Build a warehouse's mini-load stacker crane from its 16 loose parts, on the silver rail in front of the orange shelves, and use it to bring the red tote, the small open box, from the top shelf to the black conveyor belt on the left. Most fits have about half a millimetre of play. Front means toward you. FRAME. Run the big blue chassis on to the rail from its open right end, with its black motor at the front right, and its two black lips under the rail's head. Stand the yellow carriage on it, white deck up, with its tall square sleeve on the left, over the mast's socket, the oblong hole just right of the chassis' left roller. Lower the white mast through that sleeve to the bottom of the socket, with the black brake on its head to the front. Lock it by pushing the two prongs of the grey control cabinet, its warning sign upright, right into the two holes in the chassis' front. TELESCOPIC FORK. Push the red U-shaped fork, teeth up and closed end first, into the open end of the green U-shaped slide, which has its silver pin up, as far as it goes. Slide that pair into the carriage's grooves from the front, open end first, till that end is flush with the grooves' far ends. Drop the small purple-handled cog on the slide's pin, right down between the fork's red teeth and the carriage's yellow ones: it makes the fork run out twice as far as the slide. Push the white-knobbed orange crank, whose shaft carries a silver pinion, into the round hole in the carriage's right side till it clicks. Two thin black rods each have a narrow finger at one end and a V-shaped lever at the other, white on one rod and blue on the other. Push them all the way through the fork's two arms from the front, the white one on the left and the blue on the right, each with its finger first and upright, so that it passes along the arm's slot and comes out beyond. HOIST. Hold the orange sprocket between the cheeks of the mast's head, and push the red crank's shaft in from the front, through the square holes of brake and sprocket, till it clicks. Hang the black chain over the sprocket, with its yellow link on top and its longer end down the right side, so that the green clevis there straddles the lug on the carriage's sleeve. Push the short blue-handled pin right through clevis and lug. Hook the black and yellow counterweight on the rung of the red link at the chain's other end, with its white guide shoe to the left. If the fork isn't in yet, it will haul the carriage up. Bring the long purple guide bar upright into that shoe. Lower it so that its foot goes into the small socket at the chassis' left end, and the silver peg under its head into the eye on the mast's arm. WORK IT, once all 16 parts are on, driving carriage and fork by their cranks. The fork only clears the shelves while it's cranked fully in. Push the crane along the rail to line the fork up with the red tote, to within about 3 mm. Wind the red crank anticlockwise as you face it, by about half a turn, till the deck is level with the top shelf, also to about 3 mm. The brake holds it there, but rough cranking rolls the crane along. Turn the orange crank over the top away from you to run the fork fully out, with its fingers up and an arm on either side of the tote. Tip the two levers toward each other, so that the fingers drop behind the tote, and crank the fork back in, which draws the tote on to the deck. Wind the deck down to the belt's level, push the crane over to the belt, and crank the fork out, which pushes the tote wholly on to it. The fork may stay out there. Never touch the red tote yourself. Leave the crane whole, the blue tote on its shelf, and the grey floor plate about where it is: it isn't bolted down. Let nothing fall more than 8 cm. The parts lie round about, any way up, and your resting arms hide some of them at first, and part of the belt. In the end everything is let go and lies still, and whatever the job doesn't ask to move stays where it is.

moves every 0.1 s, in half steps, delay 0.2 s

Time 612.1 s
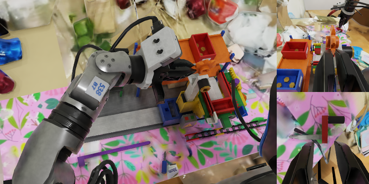C563 R633670323516597518582497442025e619618278 L540625326593527524525501403005e481613272

R504508501
R505508504 L501504498
R505510504499500497500 L501506498
R506508502 L498506499
R506508502 L500506500
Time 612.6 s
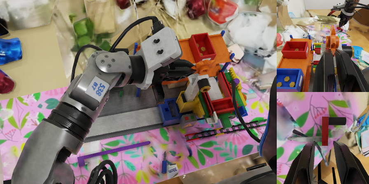C563 R633672324516597518582497442025e619618279 L540625326593527525525501403005e481613272

R506508502 L500506500
R505510504 L500506500
R505508504 L500506500
R506508502501502496500 L500506500
R506508502 L500508500
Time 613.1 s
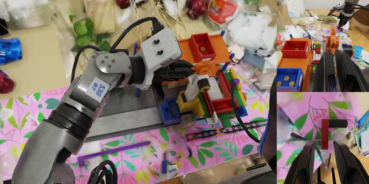C563 R634674324516597517582497443025e619618280 L540626326593528525525502403005e481613272

R505510504 L501508498
R502510501 L501506498
R504510501 L498506499
R503510503 L501506498
R505510504 L500508500
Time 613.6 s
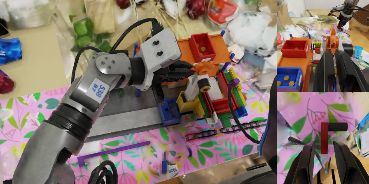C563 R635675325517597518581496442025e619618280 L540626326593527525525502403005e481613271

R506508502 L500508500
R506506500 L500510500
R504504501 L498512499
R504504501 L500512500
R504504501 L500512500
